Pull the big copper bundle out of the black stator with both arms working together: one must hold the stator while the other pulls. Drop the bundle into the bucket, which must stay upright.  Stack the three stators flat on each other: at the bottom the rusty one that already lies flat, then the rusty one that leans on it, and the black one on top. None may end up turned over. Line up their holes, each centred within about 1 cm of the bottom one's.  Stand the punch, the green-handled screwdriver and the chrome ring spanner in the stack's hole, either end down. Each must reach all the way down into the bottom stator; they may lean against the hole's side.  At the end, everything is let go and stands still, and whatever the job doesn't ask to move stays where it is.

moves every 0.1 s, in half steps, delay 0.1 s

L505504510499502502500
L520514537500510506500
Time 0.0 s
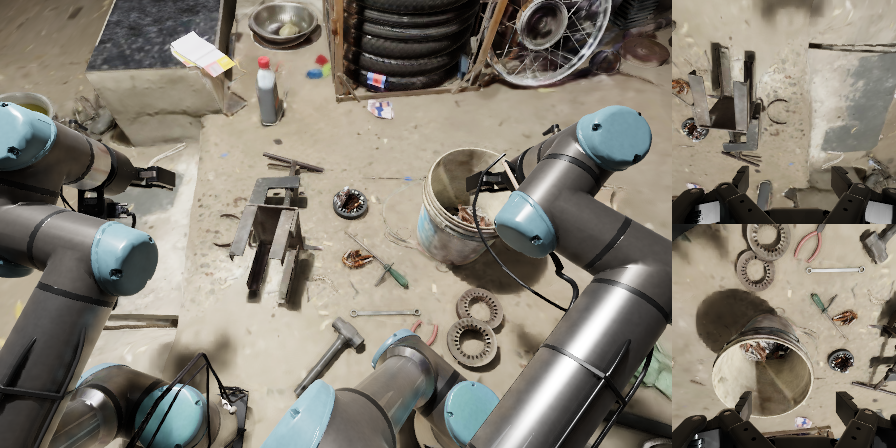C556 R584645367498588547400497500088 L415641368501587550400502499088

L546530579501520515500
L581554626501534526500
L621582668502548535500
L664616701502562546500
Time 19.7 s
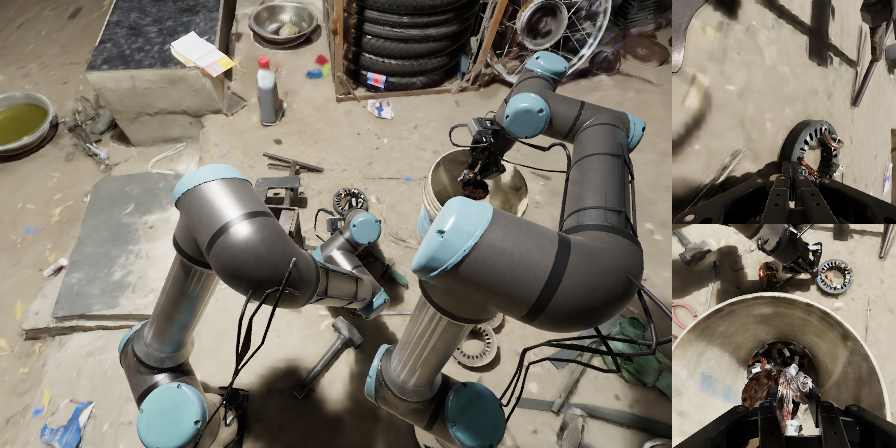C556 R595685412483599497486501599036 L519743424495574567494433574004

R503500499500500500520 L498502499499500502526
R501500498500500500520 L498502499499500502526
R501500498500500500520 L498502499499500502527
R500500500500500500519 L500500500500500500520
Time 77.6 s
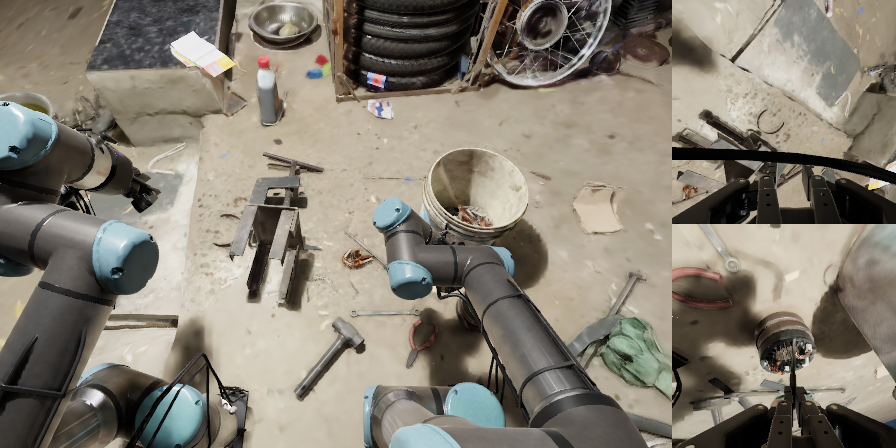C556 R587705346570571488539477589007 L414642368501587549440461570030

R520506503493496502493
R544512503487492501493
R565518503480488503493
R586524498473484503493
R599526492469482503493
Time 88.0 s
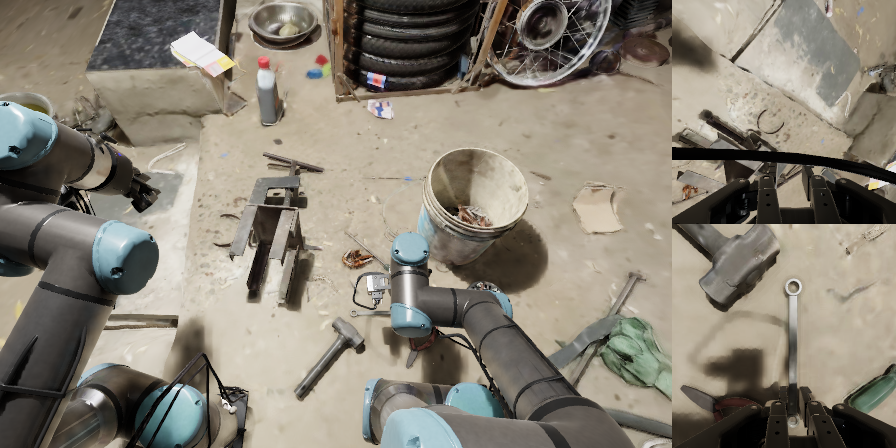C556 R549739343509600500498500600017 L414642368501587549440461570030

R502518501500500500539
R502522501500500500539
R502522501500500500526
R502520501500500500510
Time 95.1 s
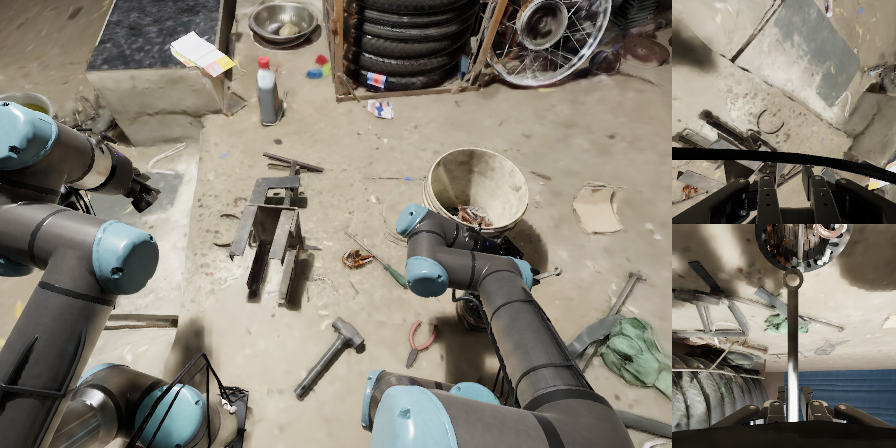C556 R616685338591533475527500596020 L414642368501587549440461570030

R504492501
R502496501
hold
hold
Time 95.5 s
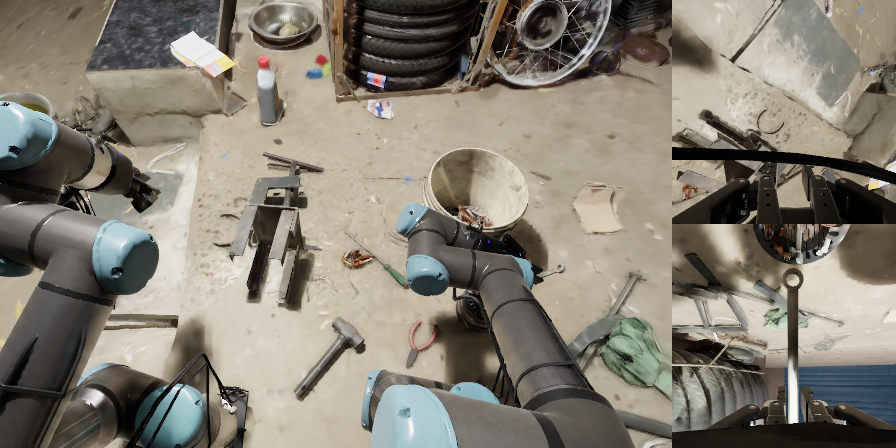C556 R616683339591531474527500596020 L414642368501587549440461570030

hold
R501512503
R501524503
R502536501
R501544498
R501548498
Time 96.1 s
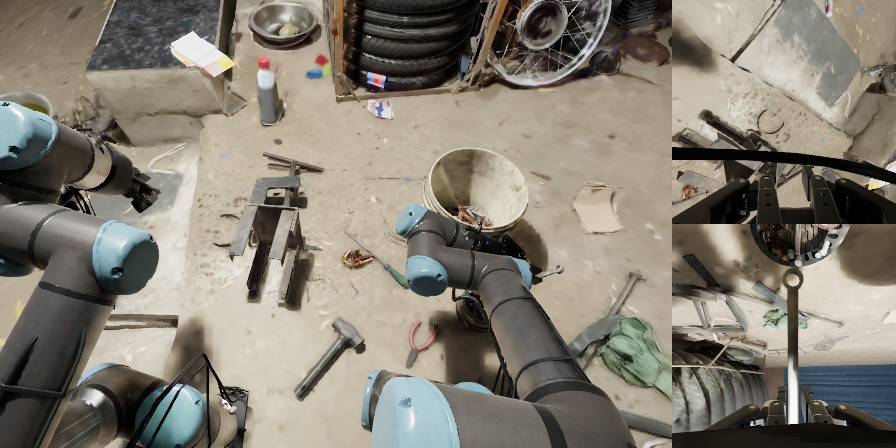C556 R617685339592531474527500596020 L414642368501587549440461570030

R501550498
R501552498
R501550498
R499550497
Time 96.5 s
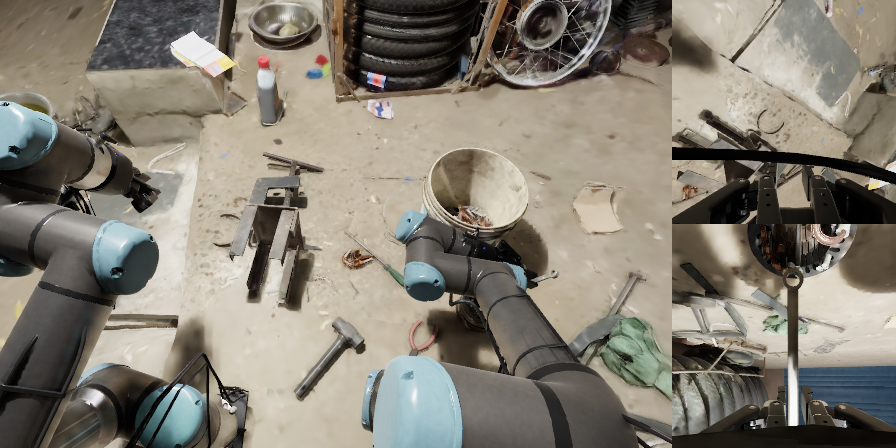C556 R617691339592531474527500596020 L414642368501587549440461570030

R497550497
R497550497
R497550497
R495550496
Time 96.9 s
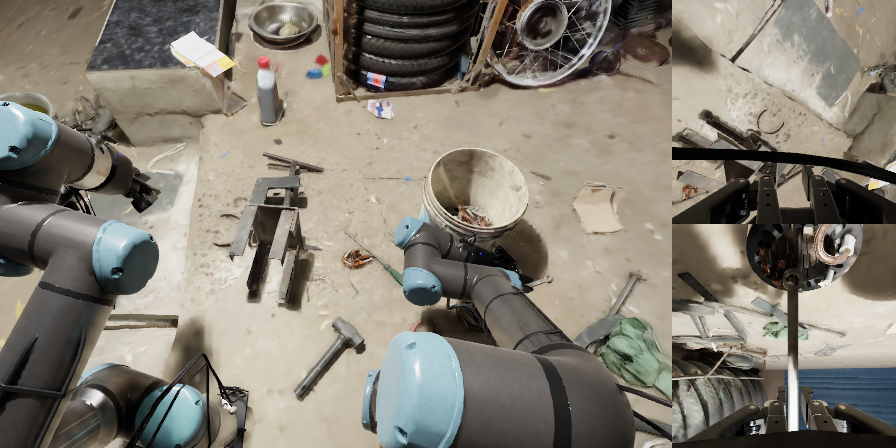C556 R617697339592531474527500596020 L414642368501587549440461570030

R495550496
R496550494
R496550494
R495548496
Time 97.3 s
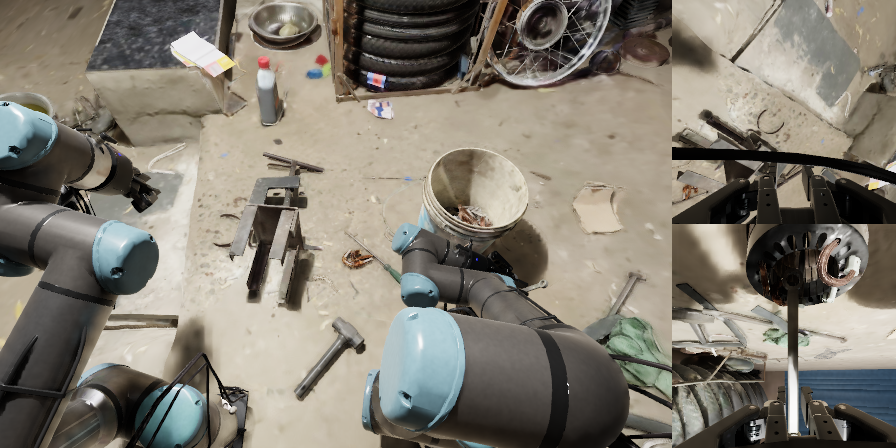C556 R616702339592531474527500596020 L414642368501587549440461570030

R495544496
R494540498
R494536498
R496534499
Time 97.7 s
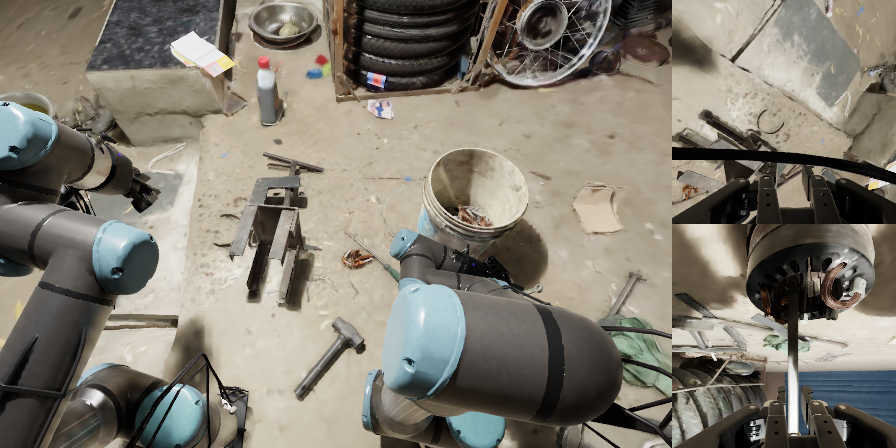C556 R616707338592531474527500596020 L414642368501587549440461570030

R496530499
R496528499
R496526499
R496524499
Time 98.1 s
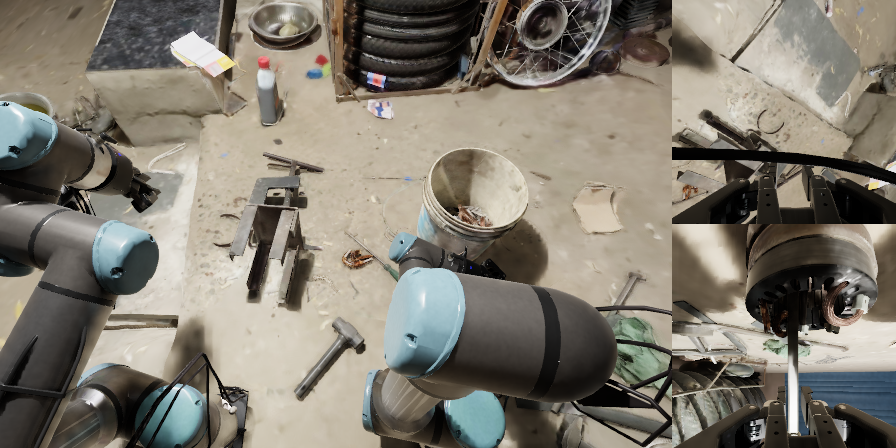C556 R616711338592531474527500596020 L414642368501587549440461570030

R496520499
R496518499
R496516499
R496516499
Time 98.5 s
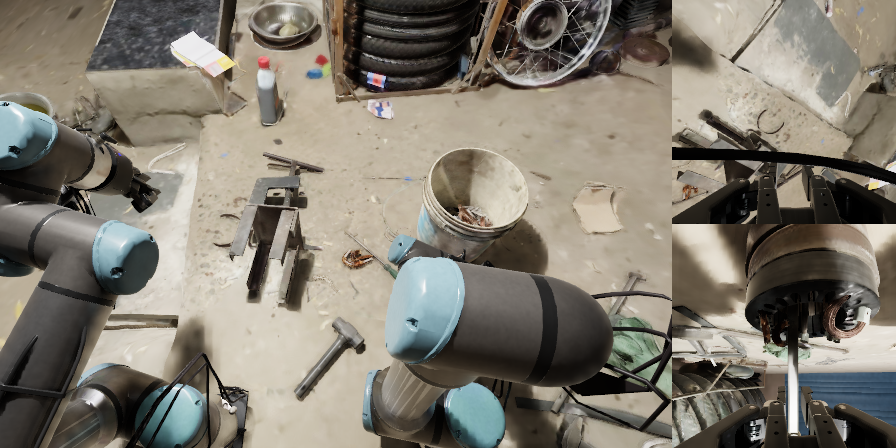C556 R616713338592531474527500596020 L414642368501587549440461570030

R496514499
R496514499
R496512499
R498512499
